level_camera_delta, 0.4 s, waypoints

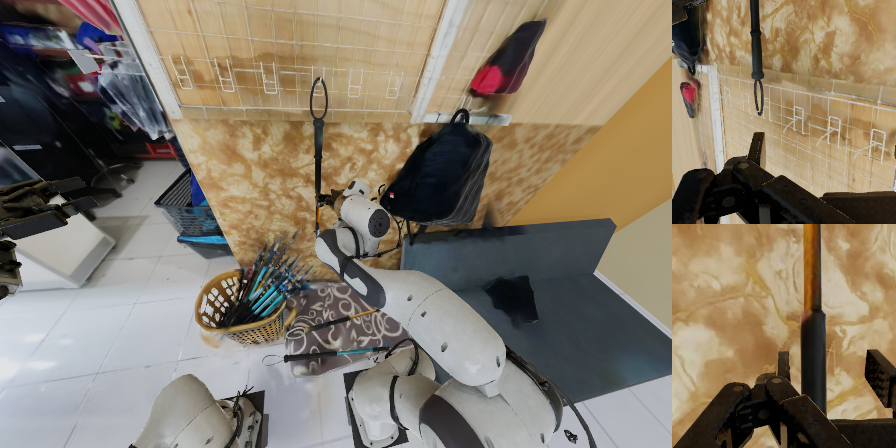R 0 465 618, -40 39 83, -90 2 -44, 55. L -469 273 321, 63 5 78, -78 2 63, 88. Camera 1462, 6 71 70, 100 -9 0

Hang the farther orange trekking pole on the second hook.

R535634451475480472499 L500500500500500500500
